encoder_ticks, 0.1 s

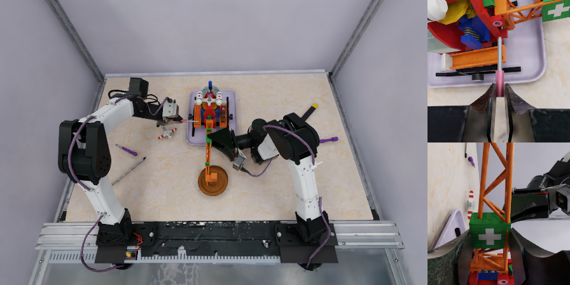R joints 23 133 51 84 -80 -89, 330 14 80, -24 97 1, 1 -1 100, 44. L joints -6 110 79 -35 57 84, 410 136 109, 12 -86 -49, -95 4 -31, 11. Camera -114 -18 855, 49 2 -87, 0 -100 -2
2310,3563,2625,3002,1133,1033,44,1976,3297,2945,1647,2697,3004,11

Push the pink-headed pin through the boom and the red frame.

2309,3566,2632,3002,1131,1032,0,1980,3296,2945,1647,2696,3002,0
